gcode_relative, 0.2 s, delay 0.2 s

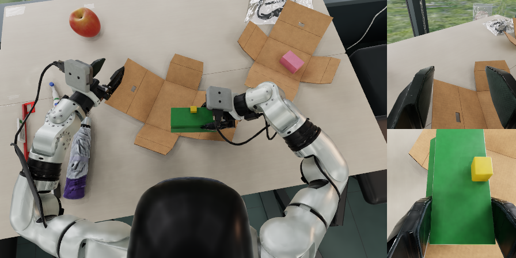R 289 -25 114, -1 73 -68, 100 2 1, 49. L 392 201 187, 89 -42 -15, -42 -91 1, 51. Camera 76 3 671, 31 0 -95, 0 -100 0

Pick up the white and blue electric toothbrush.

T1 G91 G1 X0.0 Y0.0 Z0.0 A0.0 B0.0 C0.0 S40.4
T2 G91 G1 X-3.7 Y22.8 Z-10.9 A-0.1 B2.3 C7.4 S49.6
